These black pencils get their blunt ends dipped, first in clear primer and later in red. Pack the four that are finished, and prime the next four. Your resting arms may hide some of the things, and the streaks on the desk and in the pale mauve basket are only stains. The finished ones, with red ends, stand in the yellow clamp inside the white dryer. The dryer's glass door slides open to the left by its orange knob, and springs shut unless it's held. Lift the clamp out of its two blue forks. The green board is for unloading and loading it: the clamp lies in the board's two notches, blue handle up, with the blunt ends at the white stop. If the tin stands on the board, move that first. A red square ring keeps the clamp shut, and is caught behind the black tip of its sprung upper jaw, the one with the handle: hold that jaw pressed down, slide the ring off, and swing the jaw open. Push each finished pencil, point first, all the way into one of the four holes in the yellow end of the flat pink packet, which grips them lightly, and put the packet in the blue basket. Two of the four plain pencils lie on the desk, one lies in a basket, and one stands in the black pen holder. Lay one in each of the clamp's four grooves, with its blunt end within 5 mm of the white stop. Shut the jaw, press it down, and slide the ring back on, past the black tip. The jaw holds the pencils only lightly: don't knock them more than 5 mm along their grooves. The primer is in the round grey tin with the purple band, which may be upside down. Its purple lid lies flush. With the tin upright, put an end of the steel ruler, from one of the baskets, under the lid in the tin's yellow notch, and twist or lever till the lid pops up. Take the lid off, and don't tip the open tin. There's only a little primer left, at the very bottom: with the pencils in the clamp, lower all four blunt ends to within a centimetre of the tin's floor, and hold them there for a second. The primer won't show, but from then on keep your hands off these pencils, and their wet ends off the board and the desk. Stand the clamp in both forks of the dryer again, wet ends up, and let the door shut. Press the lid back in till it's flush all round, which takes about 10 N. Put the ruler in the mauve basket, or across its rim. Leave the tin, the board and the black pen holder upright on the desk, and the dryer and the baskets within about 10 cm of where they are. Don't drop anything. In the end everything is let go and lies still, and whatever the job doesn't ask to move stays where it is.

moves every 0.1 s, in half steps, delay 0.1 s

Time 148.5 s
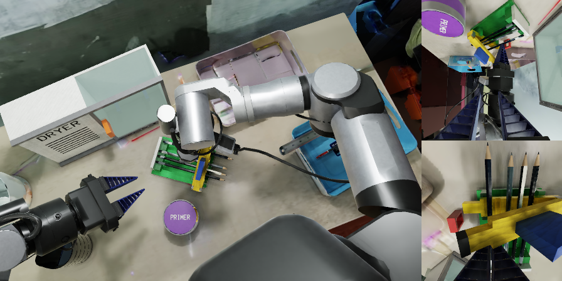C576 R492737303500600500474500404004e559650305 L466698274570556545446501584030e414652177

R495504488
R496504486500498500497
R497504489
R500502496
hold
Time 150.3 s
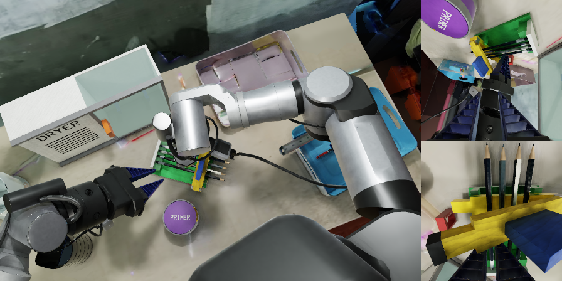C576 R489739301500600500474500404013e557650304 L476707280564568537436519574030e415652189

R484442505500498500500 L538534523477482505500
R480442507 L543524517482488504500
R491442511499482502529 L542524514489482508500
R503434515497468501529 L549526515489474512500
R500450516499478502518 L546514503493486508500
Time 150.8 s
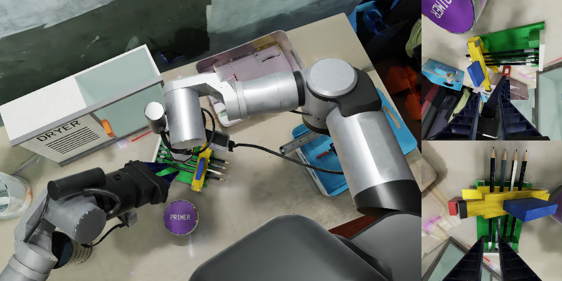C576 R488725303500600499487499401039e557645305 L486716285551578536421526556030e417653199

R503462511498478504500 L535504499503484511500e510518508
R510460510496466503500 L531506497509472516500e516536500
R508458518496462503500e513488505 L547498485513474514500
R506466517497464501500e508494502 L542496482516474516500
R509478516496464503500 L536496481515472518500
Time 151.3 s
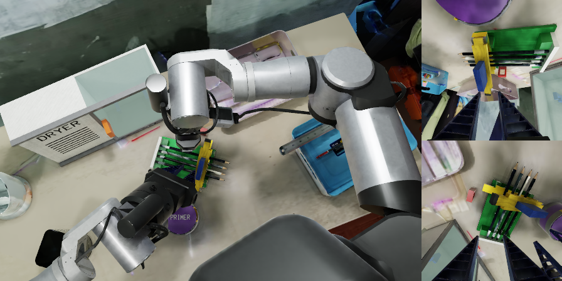C576 R490716306499600497517497401041e559640307 L492717285529580553407509537030e422661201

R512482516496464503500 L539494478515474518500
R511486517496464503500 L526496487509486509500
R509490516498464504500 L516502491e528538483
R511496517498464504500 Le519530478
R511500517495462504500
